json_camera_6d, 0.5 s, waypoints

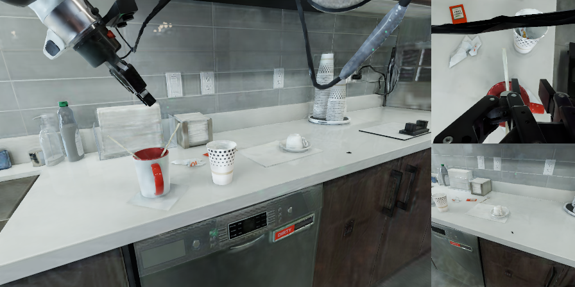R -160 -103 517, 53 65 54, 53 24 -81, 28. Camera 310, -4 -95 -31
{"arm": {"position": [-0.160, -0.103, 0.517], "rotation": [0.658, -0.722, 0.214, 0.530, 0.242, -0.813], "gripper": 0.028}}

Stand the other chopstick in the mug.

{"arm": {"position": [-0.160, -0.105, 0.516], "rotation": [0.658, -0.721, 0.217, 0.534, 0.244, -0.810], "gripper": 0.028}}
